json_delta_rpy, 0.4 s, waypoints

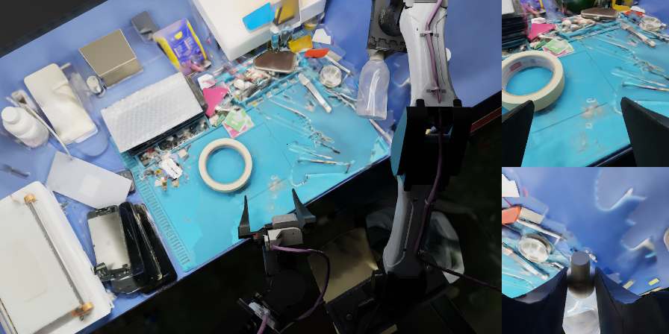R 398 -460 84, 19 -2 -98, -61 -79 -10, 26. L 261 -137 66, 92 -39 -1, -39 -92 -1, 86. Camera 111 -7 1306, 17 -10 -98, -51 -86 0

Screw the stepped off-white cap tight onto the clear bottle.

{"right": {"position": {"x": -4.6, "y": -5.2, "z": 44.7}, "rotation": {"roll": -12.4, "pitch": -12.6, "yaw": 0.3}, "grip": 0.00}, "left": {"grip": 1.00}}
